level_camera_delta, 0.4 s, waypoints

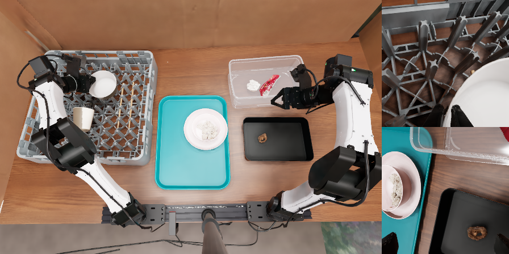R 294 702 328, -50 84 22, 87 46 20, 68. L -421 771 472, 32 73 61, 94 -17 -29, 8. Camera 914, -3 95 32, 100 3 0

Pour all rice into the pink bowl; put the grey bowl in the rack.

R500500501500500500501 L493534505504501494492
